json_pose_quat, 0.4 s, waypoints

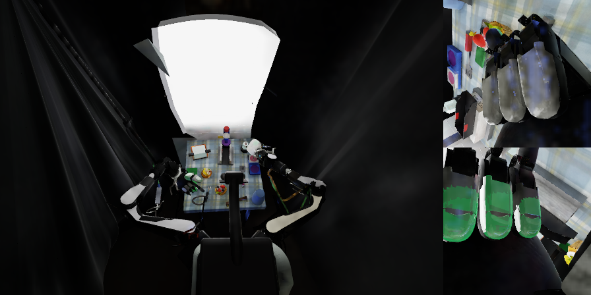R 533 -209 96, 4 2 -100, -85 -53 -4, 75, tips 46 128 71, 58 31 86, 27 85 -5, 45 78 -12, 57 80 -32. L 274 149 177, -1 -100 5, -10 -5 -99, 89, tips 31 -132 75, 37 -17 85, 18 -76 6, 34 -76 -8, 49 -75 -21. Camera -171 38 1256, 55 -1 -84, -1 -100 0
{"right": {"position": [0.533, -0.209, 0.096], "rotation": [0.016, -0.875, 0.483, -0.012], "gripper": 0.075, "thumb": [0.046, 0.128, 0.071], "index": [0.058, 0.031, 0.086], "middle": [0.027, 0.085, -0.005], "ring": [0.045, 0.078, -0.012], "little": [0.057, 0.080, -0.032]}, "left": {"position": [0.274, 0.149, 0.177], "rotation": [0.038, 0.030, -0.687, 0.725], "gripper": 0.089, "thumb": [0.031, -0.132, 0.075], "index": [0.037, -0.017, 0.085], "middle": [0.018, -0.076, 0.006], "ring": [0.034, -0.076, -0.008], "little": [0.049, -0.075, -0.021]}}

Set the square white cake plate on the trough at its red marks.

{"right": {"position": [0.543, -0.229, 0.080], "rotation": [-0.041, -0.941, 0.314, -0.120], "gripper": 0.081, "index": [0.058, 0.032, 0.086]}, "left": {"position": [0.245, 0.160, 0.152], "rotation": [0.079, 0.243, -0.704, 0.663], "gripper": 0.095, "index": [0.037, -0.018, 0.085]}}
